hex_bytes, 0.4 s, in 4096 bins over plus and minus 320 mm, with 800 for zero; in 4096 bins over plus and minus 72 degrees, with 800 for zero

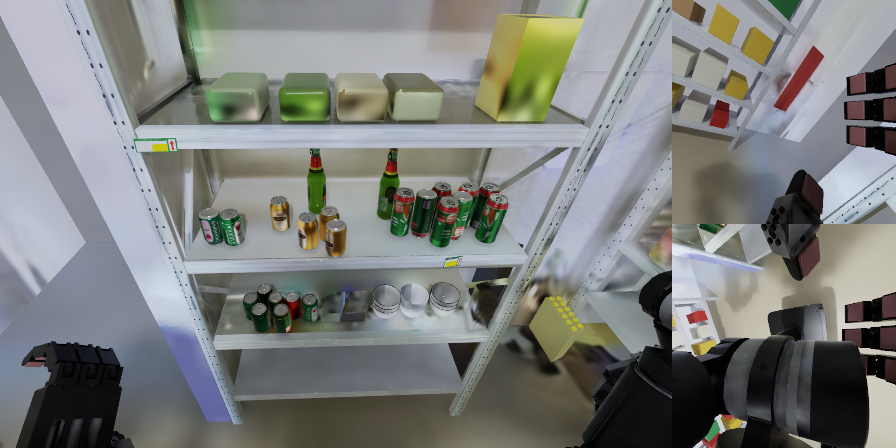R 474 608 224, -1 85 52, 3 52 -85, 81, tips -30 89 163, -6 173 197, -12 198 173, -6 218 145. L -469 615 276, 3 62 78, 69 56 -47, 82, tips -27 -96 160, -5 -182 189, -11 -205 163, -11 -223 134. Base. Camera 685, 1 59 81, 100 -1 0

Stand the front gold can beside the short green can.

80080080080080080051880080080080080080080080080080080080080080080080080080054280080080080080080080080080080080080087B80C80E
